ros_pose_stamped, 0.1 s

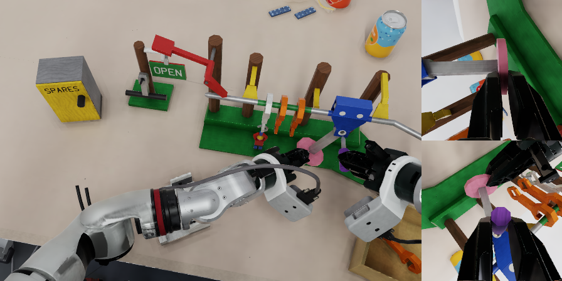R 342 -208 158, 48 54 -70, 8 77 64, 14. L 377 -155 80, 66 -62 -43, -18 43 -89, 7. Camera 75 -59 662, 45 10 -89, 22 -97 0
right_pose: {position: {x: 0.3417, y: -0.2078, z: 0.1580}, orientation: {x: 0.118, y: 0.914, z: 0.321, w: 0.219}}
right_gripper: {position: 0.0142}
left_pose: {position: {x: 0.3769, y: -0.1550, z: 0.0796}, orientation: {x: -0.259, y: 0.804, z: -0.468, w: 0.259}}
left_gripper: {position: 0.0069}

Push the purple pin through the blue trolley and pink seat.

right_pose: {position: {x: 0.3423, y: -0.2074, z: 0.1608}, orientation: {x: 0.127, y: 0.920, z: 0.317, w: 0.193}}
right_gripper: {position: 0.0000}
left_pose: {position: {x: 0.3759, y: -0.1531, z: 0.0796}, orientation: {x: -0.260, y: 0.804, z: -0.467, w: 0.261}}
left_gripper: {position: 0.0000}
